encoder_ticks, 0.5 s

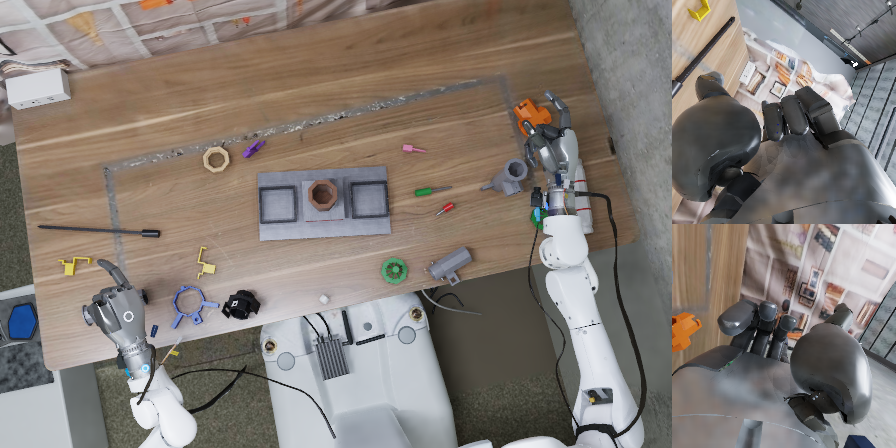R joints -71 -45 8 -99 51 8 -12, 610 -452 269, 79 59 14, -59 68 44, 96, tips -66 -105 238, -68 -224 234, -11 -127 172, 11 -127 167, 23 -134 139. L joints 75 82 39 -120 61 75 18, 466 482 171, 55 69 -48, 64 3 77, 68, tips -81 127 220, -83 211 220, -32 148 127, -13 151 125, 2 166 111. Camera 290 20 1384, 16 -3 -99, -21 -98 0
1245,1531,2136,927,2625,2143,1917,96,-66,-105,238,-68,-224,234,-11,-127,172,11,-127,167,23,-134,139,2896,2983,2487,684,2741,2902,2250,68,-81,127,220,-83,211,220,-32,148,127,-13,151,125,2,166,111

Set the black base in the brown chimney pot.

1245,1531,2136,927,2625,2143,1917,96,-66,-105,238,-68,-224,234,-11,-127,172,11,-127,167,23,-134,139,2918,2944,2510,818,3142,2884,2071,67,-81,127,220,-83,211,220,-32,148,127,-13,151,125,2,166,111
